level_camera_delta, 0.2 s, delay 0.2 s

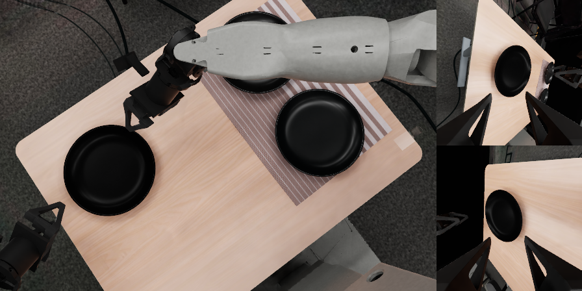R -154 795 186, -54 75 -39, 48 65 59, 62. L -316 793 -16, 26 74 61, 48 -65 58, 62. Camera 917, 1 99 16, 100 -1 0

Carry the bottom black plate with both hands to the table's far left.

R501502500500500500501 L501507497499500500501
